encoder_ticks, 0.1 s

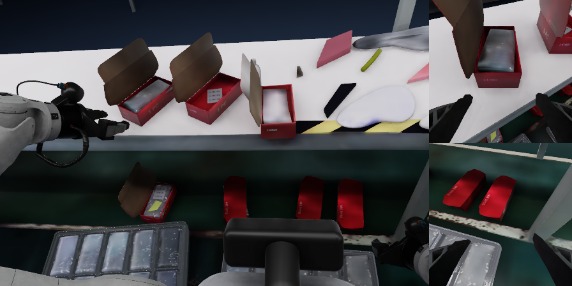R joints -144 -29 111 -136 64 33 -18, 349 -262 173, 68 18 -71, 25 -97 0, 82. L joints 79 40 -64 -101 -106 15 -37, 458 382 466, 69 -38 -62, -48 -88 0, 81. Camera -128 -1 1006, 68 18 -71, 12 -98 -13
414,1719,3314,505,2771,2420,1843,82,2952,2504,1319,903,846,2223,1630,81

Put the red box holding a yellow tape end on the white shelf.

414,1719,3314,505,2771,2420,1843,82,2762,2572,1515,759,822,2153,1679,82
